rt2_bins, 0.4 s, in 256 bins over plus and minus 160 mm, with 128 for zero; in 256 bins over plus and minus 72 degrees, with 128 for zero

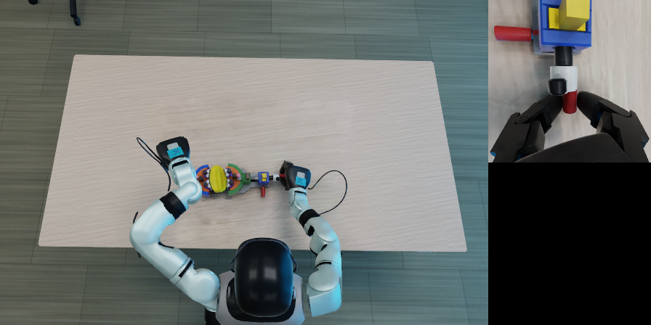R 378 -89 24, 24 35 -91, 96 6 27, 15, tips -10 72 124, -9 93 122, -47 42 56. L 353 237 257, 1 1 -100, 98 19 1, 21, tips 10 66 126, 11 95 129, 46 40 54. Camera 59 57 1200, 30 0 -95, 3 -100 1

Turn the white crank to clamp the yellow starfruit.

0 120 128 128 128 128 128 255 128 128 128 128 128 128 128 128 128 128 128 128 128 128 128 206 128 128 128 128 128 128 128 128 128
